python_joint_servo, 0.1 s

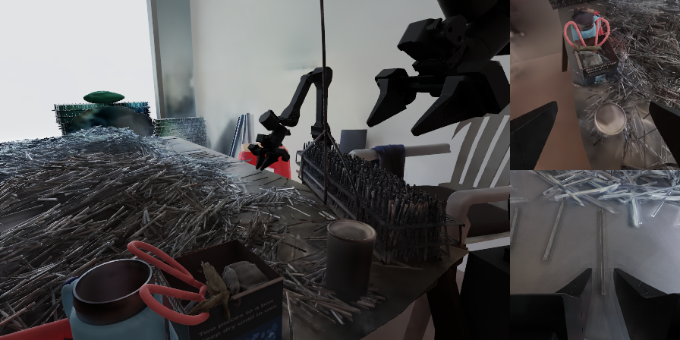R joints 16 93 32 13 -12 -11, 340 -307 24, 58 37 -72, 53 -85 -1, 20. L joints 1 70 73 -45 0 0, 351 446 283, 75 2 -66, 2 -100 0, 86. Camera 641 804 332, -24 -93 -27, -97 25 0
right.servo_j([0.278, 1.624, 0.556, 0.234, -0.202, -0.196])
right.gripper.move(0.020)
left.servo_j([0.010, 1.219, 1.275, -0.777, -0.007, -0.004])
left.gripper.move(0.086)

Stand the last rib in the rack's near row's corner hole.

right.servo_j([0.278, 1.625, 0.556, 0.236, -0.202, -0.196])
